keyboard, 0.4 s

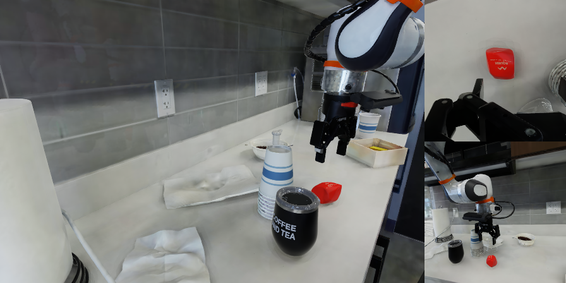R 294 242 582, -3 100 0, -84 -2 -55, 88. Camera 373, -1 31 95, 100 2 0

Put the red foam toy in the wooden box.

> d1 f9 w1
